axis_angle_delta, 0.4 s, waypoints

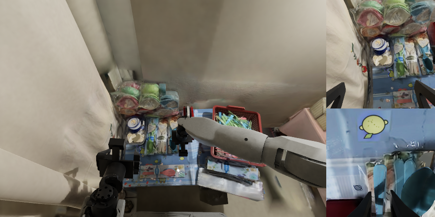R 510 -17 35, 0 1 -100, -1 100 1, 23. L 353 218 329, 81 5 -58, -2 -99 -12, 88. Base. Camera 158 60 889, 56 2 -83, 1 -100 -2

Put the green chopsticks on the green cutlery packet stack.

right position: 0.0 -0.3 0.1; rotation: -0.94 -0.23 0.25 1.1; gripper: 3.0
left position: 0.0 0.0 0.0
base: 0.0 0.0 0.0
